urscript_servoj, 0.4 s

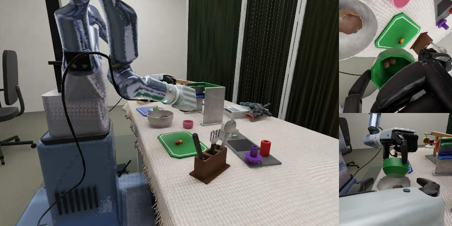R joints 28 -77 2 -101 -86 57 48, 315 -127 153, -13 98 -16, 99 12 -9, 78, tips -10 51 133, -10 145 140, -16 85 83, -34 84 78, -53 89 76. L joints -45 -108 0 -81 92 76 15, 304 -38 143, -11 -80 -59, 67 -50 55, 67, tips 20 53 129, 23 138 137, 23 85 77, 39 86 69, 57 92 62. Camera 102 -782 286, 27 92 -28, 96 -28 0
servoj([0.4857, -1.3375, 0.0310, -1.7679, -1.5015, 0.9870, 0.8443]) # right
rq_move(64) # right
set_thumb([-0.010, 0.051, 0.133]) # right
set_index([-0.010, 0.145, 0.140]) # right
set_middle([-0.016, 0.085, 0.083]) # right
set_ring([-0.034, 0.084, 0.078]) # right
set_little([-0.053, 0.089, 0.076]) # right
servoj([-0.7887, -1.8901, 0.0034, -1.4166, 1.6094, 1.3268, 0.2568]) # left
rq_move(90) # left
set_thumb([0.020, 0.053, 0.129]) # left
set_index([0.023, 0.138, 0.137]) # left
set_middle([0.023, 0.085, 0.077]) # left
set_ring([0.039, 0.086, 0.069]) # left
set_little([0.057, 0.092, 0.062]) # left

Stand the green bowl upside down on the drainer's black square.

servoj([0.4856, -1.4920, 0.0400, -1.7150, -1.4813, 0.9853, 0.8830]) # right
rq_move(48) # right
set_thumb([-0.010, 0.052, 0.133]) # right
set_index([-0.010, 0.144, 0.140]) # right
servoj([-0.6884, -1.9378, 0.0326, -1.3629, 1.6507, 1.4379, 0.1678]) # left
rq_move(143) # left
